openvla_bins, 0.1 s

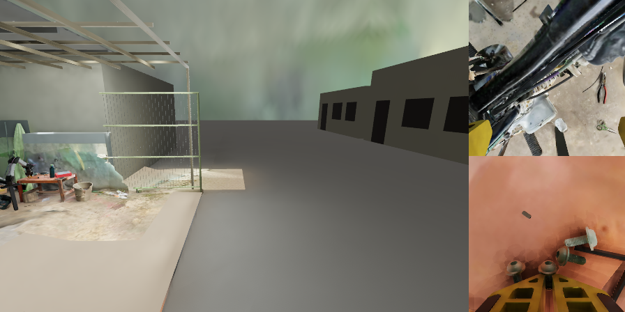R -3518 365 3715, -22 84 49, 80 -13 58, 5. L -3995 269 2800, -38 84 40, 46 -20 86, 94. Camera 1173, 0 -98 -22

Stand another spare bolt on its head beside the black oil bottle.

127 113 129 137 125 129 0 128 128 128 128 128 128 255
